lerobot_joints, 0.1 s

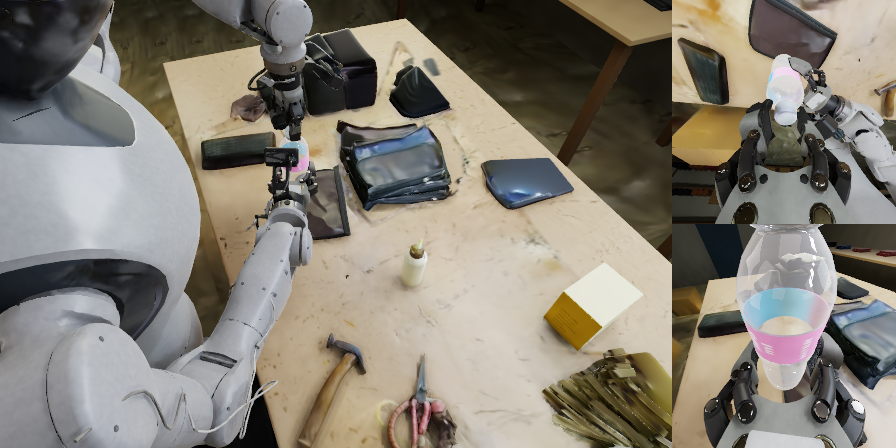R joints -70 -101 37 -69 -89 -15 2, 337 311 129, 37 92 -10, 93 -37 0, 69. L joints -57 -26 54 -118 -35 48 -63, 333 302 247, 0 0 -100, 17 -98 0, 31. Camera 173 -413 831, 22 59 -78, 94 -34 0
{"right_j1.pos": -69.7, "right_j2.pos": -100.8, "right_j3.pos": 36.9, "right_j4.pos": -68.7, "right_j5.pos": -88.8, "right_j6.pos": -14.7, "right_j7.pos": 1.7, "right_grip.pos": 57, "left_j1.pos": -57.1, "left_j2.pos": -25.8, "left_j3.pos": 53.7, "left_j4.pos": -118.2, "left_j5.pos": -35.3, "left_j6.pos": 48.1, "left_j7.pos": -63.2, "left_grip.pos": 26}

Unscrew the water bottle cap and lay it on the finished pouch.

{"right_j1.pos": -69.7, "right_j2.pos": -100.8, "right_j3.pos": 37.0, "right_j4.pos": -68.7, "right_j5.pos": -88.8, "right_j6.pos": -14.6, "right_j7.pos": 1.6, "right_grip.pos": 41, "left_j1.pos": -63.1, "left_j2.pos": -30.0, "left_j3.pos": 61.5, "left_j4.pos": -118.4, "left_j5.pos": -58.6, "left_j6.pos": 57.2, "left_j7.pos": -44.9, "left_grip.pos": 13}
